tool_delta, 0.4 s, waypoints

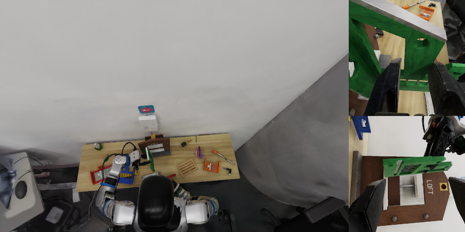R -53 1095 142, -77 -16 62, 6 -98 -18, 64. L -118 1039 222, 90 41 15, 19 -5 -98, 24. Camera 1205, 2 90 43, 100 -2 0

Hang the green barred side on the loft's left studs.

R499501502499500500501 L482489485502488504476
